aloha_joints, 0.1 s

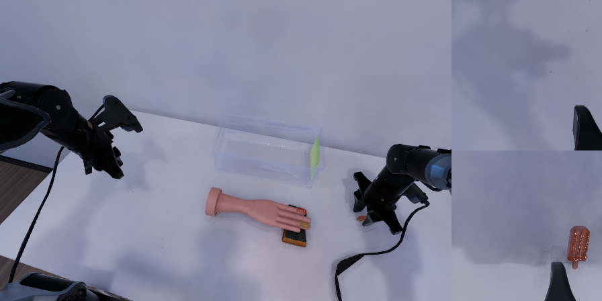R joints 7 119 -79 1 53 70, 386 -255 31, -1 0 -100, -89 -46 1, 34. L joints 5 67 -52 2 59 35, 257 339 199, 33 5 -94, -45 -87 -21, 20. Camera 2 5 603, 65 19 -74, 28 -96 0
[0.090, 1.176, -0.914, 0.033, 1.025, 0.609, 0.20, 0.128, 2.085, -1.372, 0.009, 0.926, 1.216, 0.34]

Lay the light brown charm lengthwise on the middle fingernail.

[0.090, 1.176, -0.914, 0.033, 1.025, 0.609, 0.19, 0.131, 2.095, -1.361, 0.011, 0.894, 1.229, 0.29]
